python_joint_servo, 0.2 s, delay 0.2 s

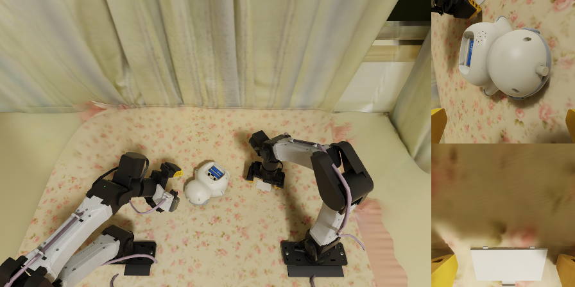R joints 28 101 58 -47 0 44, 252 -173 8, -2 0 -100, -27 -96 0, 77. L joints -23 47 30 -34 31 95, 180 144 121, 32 -68 -66, -65 35 -67, 93. Camera -169 -1 877, 57 1 -82, 1 -100 -1
right.servo_j([0.483, 1.763, 1.004, -0.828, -0.003, 0.762])
right.gripper.move(0.077)
left.servo_j([-0.397, 0.812, 0.527, -0.591, 0.544, 1.655])
left.gripper.move(0.093)

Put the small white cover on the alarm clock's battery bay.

right.servo_j([0.483, 1.772, 0.993, -0.812, -0.001, 0.764])
right.gripper.move(0.076)
left.servo_j([-0.393, 0.799, 0.493, -0.590, 0.589, 1.872])
left.gripper.move(0.094)
